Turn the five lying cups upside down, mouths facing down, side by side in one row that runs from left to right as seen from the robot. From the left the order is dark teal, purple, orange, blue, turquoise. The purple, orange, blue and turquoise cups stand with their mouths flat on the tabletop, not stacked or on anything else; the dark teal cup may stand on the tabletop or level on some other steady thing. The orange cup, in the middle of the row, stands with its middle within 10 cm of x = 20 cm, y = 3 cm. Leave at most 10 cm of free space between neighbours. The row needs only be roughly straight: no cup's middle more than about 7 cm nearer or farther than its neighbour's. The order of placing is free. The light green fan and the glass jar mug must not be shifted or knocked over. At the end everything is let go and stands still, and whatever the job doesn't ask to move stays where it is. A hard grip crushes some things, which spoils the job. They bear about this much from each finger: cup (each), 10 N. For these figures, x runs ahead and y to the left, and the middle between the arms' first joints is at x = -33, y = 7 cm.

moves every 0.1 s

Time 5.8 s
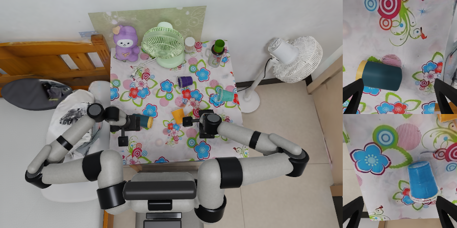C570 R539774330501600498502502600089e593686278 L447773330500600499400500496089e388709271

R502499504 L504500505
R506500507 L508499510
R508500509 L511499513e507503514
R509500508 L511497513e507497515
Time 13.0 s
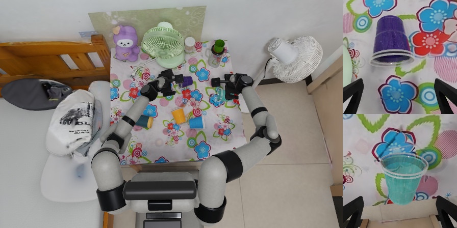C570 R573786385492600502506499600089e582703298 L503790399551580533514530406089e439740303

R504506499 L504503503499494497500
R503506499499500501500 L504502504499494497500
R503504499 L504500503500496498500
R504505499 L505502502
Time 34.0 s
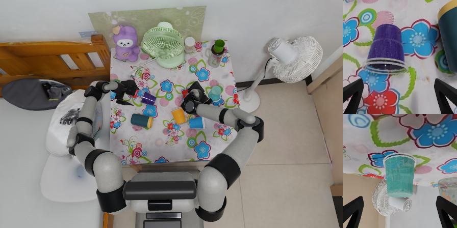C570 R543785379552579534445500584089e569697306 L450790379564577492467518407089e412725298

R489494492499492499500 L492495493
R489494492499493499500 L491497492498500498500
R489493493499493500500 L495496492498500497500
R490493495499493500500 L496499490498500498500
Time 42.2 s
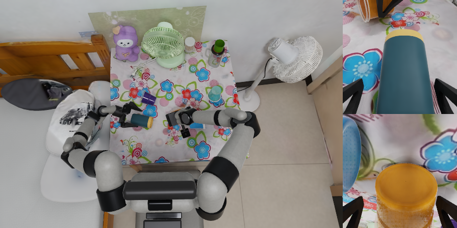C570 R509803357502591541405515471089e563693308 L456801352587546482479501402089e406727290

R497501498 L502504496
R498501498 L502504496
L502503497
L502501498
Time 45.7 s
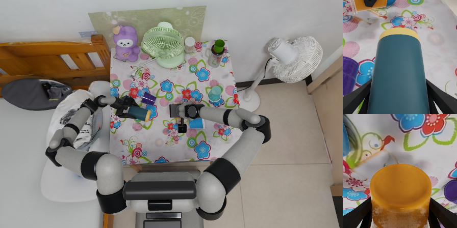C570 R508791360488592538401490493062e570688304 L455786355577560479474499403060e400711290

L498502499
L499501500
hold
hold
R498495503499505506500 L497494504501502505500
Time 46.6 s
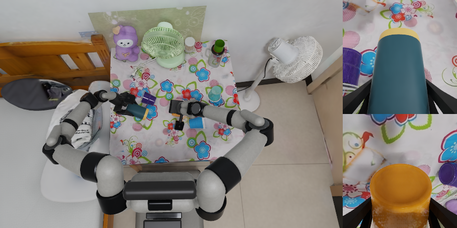C570 R505788363476590536405471509062e573690302 L452783358565572478471496404060e400705291

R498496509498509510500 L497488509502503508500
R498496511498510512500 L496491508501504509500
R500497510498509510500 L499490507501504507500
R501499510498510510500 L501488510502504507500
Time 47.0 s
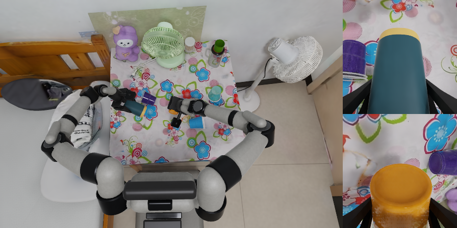C570 R502786365466587536412457521062e575693301 L449780361556580477469494405060e401701293

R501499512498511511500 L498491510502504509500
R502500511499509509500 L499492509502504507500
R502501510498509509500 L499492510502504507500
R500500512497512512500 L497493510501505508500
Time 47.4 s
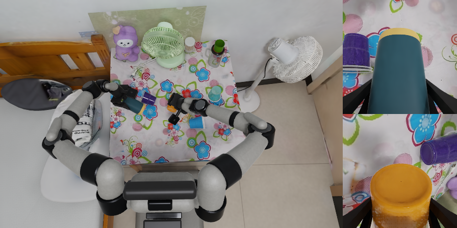C570 R501785369458582538423445533062e576696301 L448777364545586476465493407060e403699295

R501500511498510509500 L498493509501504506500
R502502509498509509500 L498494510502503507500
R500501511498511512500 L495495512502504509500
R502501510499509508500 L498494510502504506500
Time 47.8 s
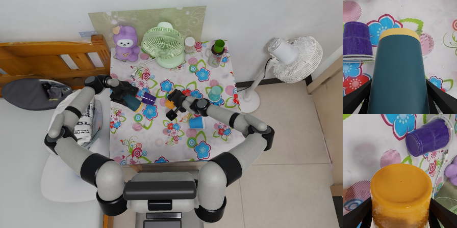C570 R499784373451577541437436545062e577701300 L445776368535591477462491408060e405698297

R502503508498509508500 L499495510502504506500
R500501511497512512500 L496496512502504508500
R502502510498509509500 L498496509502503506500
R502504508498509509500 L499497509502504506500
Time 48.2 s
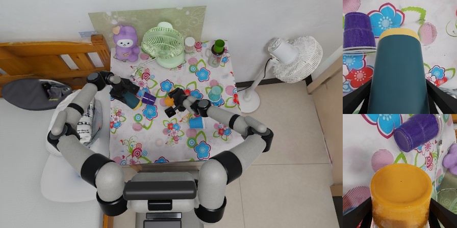C570 R499785376446571545453430554062e577705300 L443775372525594478459490409060e407697300

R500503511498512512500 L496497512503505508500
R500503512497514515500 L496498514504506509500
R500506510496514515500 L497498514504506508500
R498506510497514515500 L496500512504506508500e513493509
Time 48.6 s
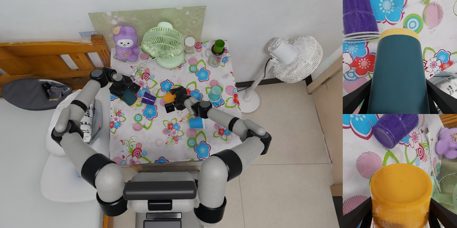C570 R498785380441562552479426564062e578711299 L440776376512598481454489412060e411696302

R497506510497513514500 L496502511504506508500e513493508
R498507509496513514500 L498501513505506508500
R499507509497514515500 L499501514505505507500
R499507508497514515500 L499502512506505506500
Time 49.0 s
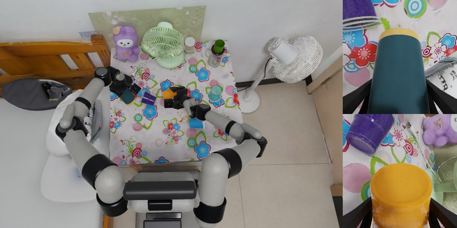C570 R497786384439551561507427568062e576720297 L437778380499599487450488414060e414695305

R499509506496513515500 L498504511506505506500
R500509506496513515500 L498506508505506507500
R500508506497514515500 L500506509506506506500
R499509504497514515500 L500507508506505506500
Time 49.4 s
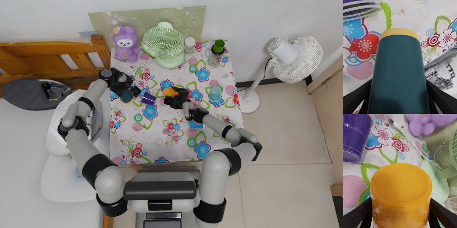C570 R497789387442542570536435567063e574728295 L434781383489599495445489417060e415696306

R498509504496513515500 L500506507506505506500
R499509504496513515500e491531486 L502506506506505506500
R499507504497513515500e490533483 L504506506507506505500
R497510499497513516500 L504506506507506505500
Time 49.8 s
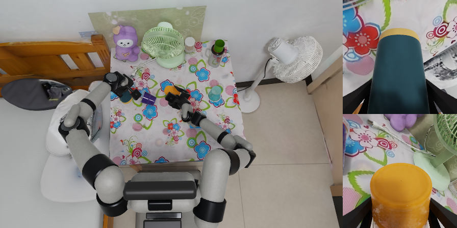C570 R499791389449534579560448561063e570739290 L433785385480598504441491420060e416696305

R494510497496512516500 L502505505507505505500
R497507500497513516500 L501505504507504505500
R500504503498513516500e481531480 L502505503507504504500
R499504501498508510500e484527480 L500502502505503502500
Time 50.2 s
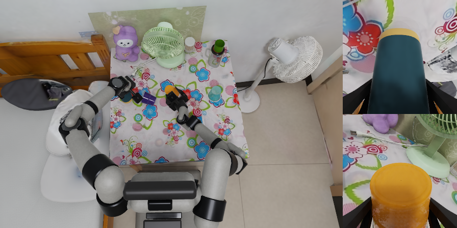C570 R499793391457526586579465550063e565748286 L434787386474596513437494423060e415697305

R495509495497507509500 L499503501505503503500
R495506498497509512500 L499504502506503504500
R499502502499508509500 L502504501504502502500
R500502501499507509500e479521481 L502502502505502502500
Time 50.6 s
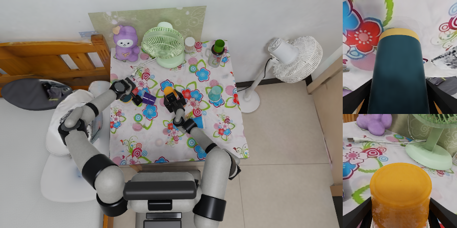C570 R498795390463523590588479542063e559755280 L433789387471593522435497424060e415697304

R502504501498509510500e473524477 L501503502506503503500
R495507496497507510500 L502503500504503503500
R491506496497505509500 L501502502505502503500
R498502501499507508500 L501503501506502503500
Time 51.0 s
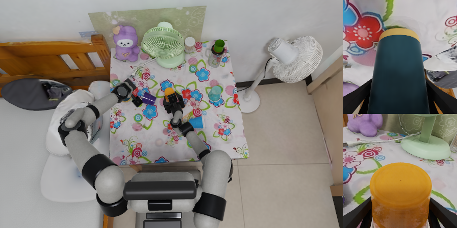C570 R497797389469523593594492533063e551762273 L433790388467590529432499426060e414698304

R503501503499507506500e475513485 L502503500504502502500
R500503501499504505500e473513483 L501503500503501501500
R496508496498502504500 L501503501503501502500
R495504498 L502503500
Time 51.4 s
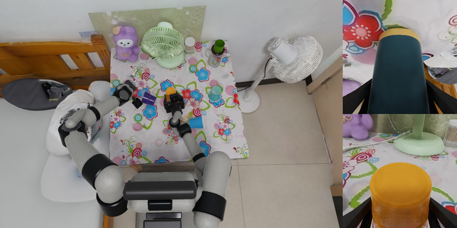C570 R498799389474522594596499526063e544765269 L432791388465587534432500427060e414698303

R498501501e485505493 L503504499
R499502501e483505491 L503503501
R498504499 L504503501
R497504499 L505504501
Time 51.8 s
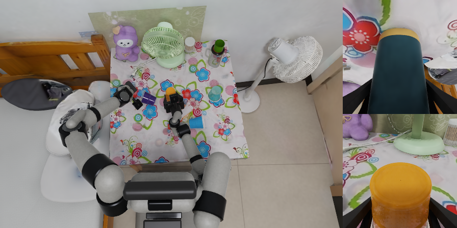C570 R498799389475522594597500526063e539767267 L432792387465587534431500427060e414699303

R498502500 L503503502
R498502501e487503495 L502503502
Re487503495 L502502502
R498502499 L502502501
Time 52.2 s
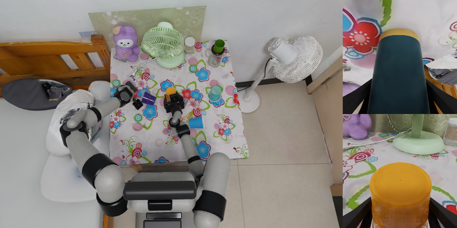C570 R498800390475522594597499526063e536768266 L432793388465587534431500428060e415700304

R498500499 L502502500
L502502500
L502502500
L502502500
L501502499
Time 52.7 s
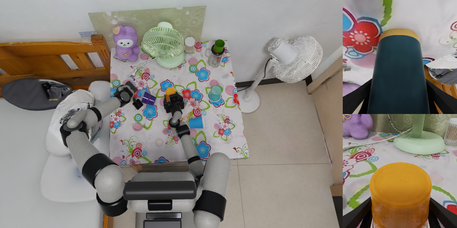C570 R498800390475522594596499526063e536768265 L432793388464587534431500428060e415700304

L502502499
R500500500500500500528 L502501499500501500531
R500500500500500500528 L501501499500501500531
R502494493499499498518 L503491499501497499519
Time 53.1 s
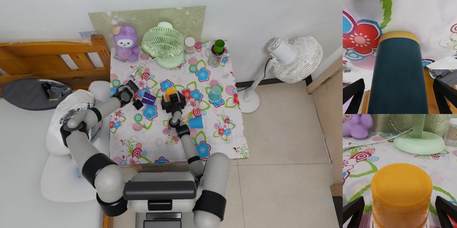C570 R498799389474522594596499526088e537768264 L433794388465587534431501427088e415700304

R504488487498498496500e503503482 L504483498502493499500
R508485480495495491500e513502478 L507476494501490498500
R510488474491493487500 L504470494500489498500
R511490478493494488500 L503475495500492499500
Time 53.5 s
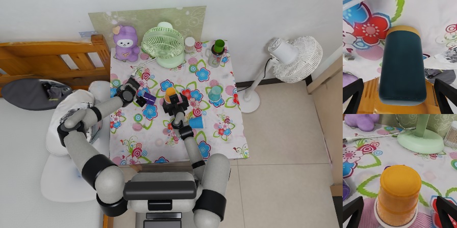C570 R500794383472531591594490533089e541768258 L436787386463587532439503421089e414697303

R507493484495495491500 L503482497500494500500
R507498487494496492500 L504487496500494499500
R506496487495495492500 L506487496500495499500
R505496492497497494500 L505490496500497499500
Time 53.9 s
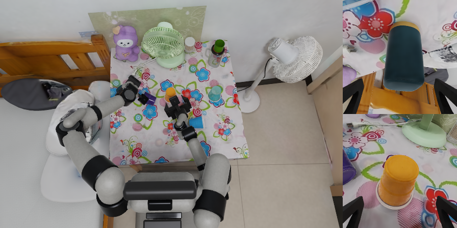C570 R503791376470542585590482540089e549767256 L438781385462587530445505416089e414695303

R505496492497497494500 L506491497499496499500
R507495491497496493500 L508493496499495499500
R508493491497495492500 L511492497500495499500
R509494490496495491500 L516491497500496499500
